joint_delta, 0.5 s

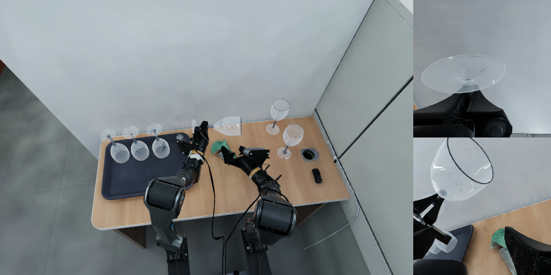R joints -25 77 -15 -59 -58 64, 316 -111 173, 89 42 -20, 24 -79 -57, 99. L joints -25 97 -34 -3 -61 -95, 415 -7 222, 94 -34 7, -3 13 99, 7. Camera -173 26 1047, 54 -4 -84, -11 -99 -3

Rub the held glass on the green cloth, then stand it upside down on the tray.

R505736371421541112501 L620548377870505720493
